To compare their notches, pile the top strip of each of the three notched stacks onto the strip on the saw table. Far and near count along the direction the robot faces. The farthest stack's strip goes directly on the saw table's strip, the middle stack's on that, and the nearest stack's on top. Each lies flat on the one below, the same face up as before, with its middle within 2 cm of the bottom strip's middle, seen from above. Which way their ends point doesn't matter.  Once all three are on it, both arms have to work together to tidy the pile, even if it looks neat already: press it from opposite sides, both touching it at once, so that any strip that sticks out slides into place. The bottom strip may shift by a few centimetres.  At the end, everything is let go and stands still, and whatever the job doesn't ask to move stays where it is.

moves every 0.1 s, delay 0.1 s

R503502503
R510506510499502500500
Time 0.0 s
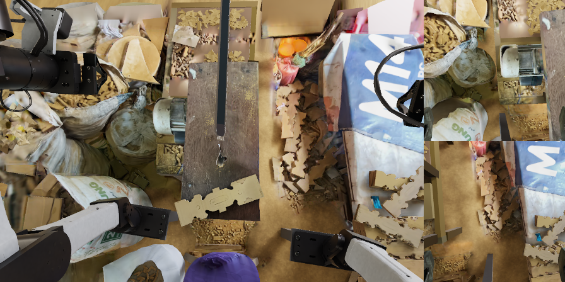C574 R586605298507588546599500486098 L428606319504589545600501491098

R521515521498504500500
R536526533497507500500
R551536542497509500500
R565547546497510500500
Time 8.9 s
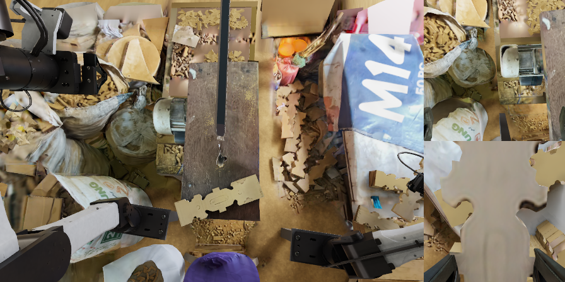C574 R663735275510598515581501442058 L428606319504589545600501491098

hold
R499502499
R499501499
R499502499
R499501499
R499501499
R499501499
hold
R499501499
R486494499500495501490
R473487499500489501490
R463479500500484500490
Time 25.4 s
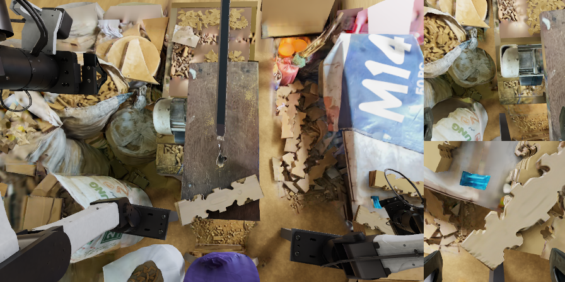C574 R635732251519598508530502405084 L428606319504589545600501491098

R495505493498503501500
R495504494498503501500
R497502496
R499501498
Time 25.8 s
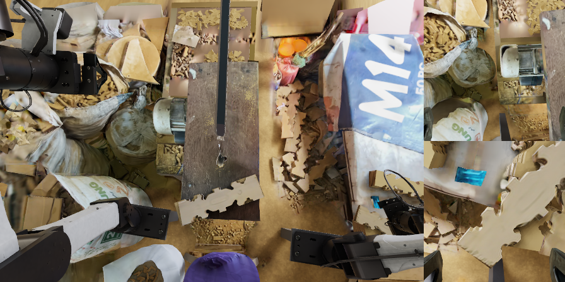C574 R634733250518598506528501404084 L428606319504589545600501491098

hold
hold
hold
hold
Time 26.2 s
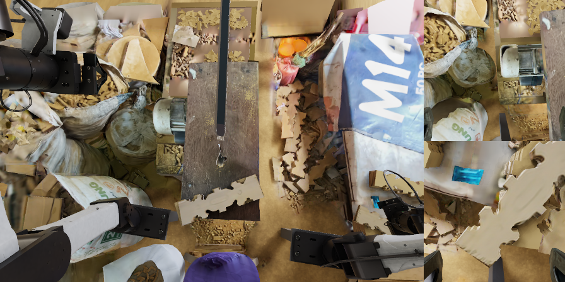C574 R633733249518598505527500404084 L428606319504589545600501491098

R508505496500505500500
R515509493500510500500
R520511491500513500500
R519508492500512500500
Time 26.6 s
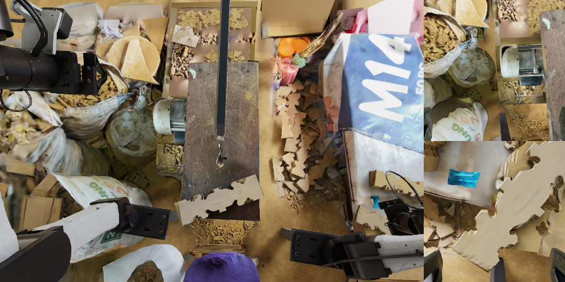C574 R637736248519598504520500402084 L428606319504589545600501491098

R514506494500510501500
R509506495500508502500
R507506495500507502500
R506506495500507502500
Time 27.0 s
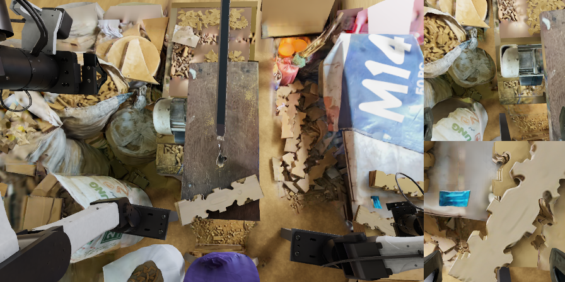C574 R641737247520598503512500401084 L428606319504589545600501491098

R506505495500506501500
R507504496500506501500
R507504496499506501500
R506502497499504501500
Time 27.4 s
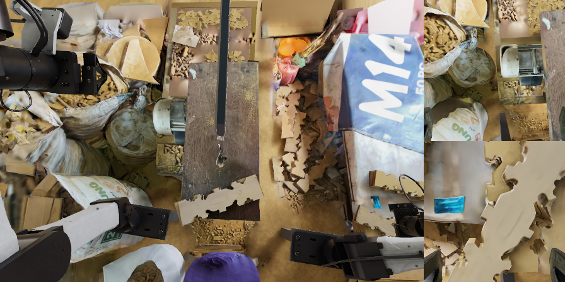C574 R643739245520598502505501400084 L428606319504589545600501491098

R503501498
hold
hold
hold
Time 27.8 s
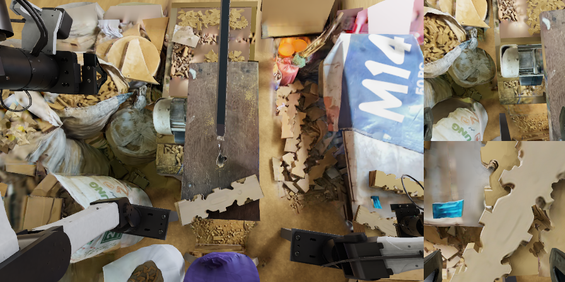C574 R644739245520598501504500400084 L428606319504589545600501491098

hold
hold
hold
hold
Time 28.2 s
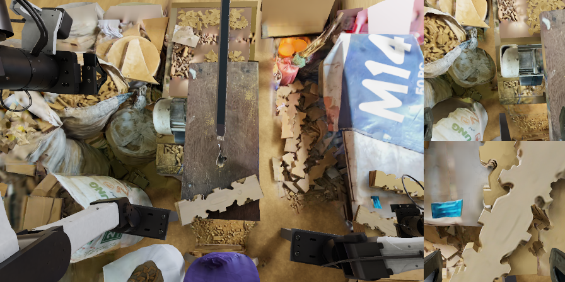C574 R644739245519598501503500400084 L428606319504589545600501491098

hold
hold
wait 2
R501504498500508500495
R501507496500516500495
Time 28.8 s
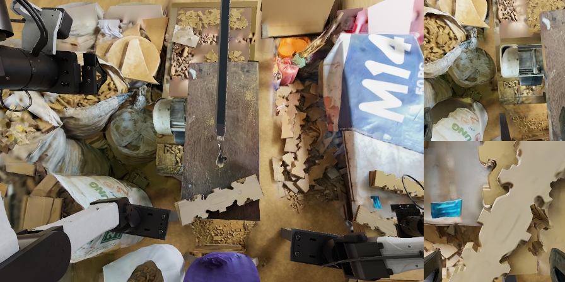C574 R644739245519598500502500400083 L428606319504589545600501491098

R500511495500523500500
R498513494500527500500
R498516494500529499500
R499518494500529499500
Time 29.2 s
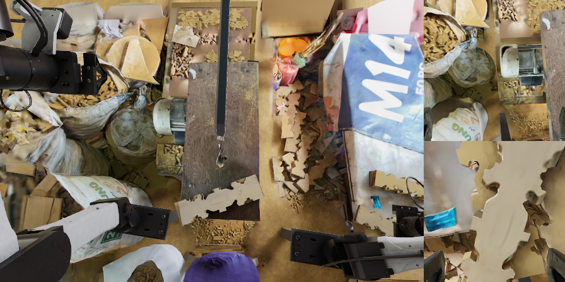C574 R643743243518598496482499402080 L428606319504589545600501491098

R500519496500523499500
R501518498500517498500
R502515499500511498500
R502511500500507498500
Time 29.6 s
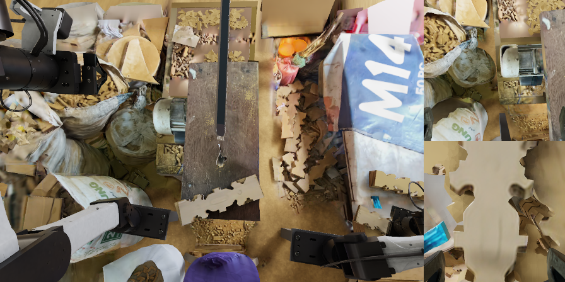C574 R642750241515598492459499409080 L428606319504589545600501491098

R503508501500504498500
R504507501
R503508501
R502508501
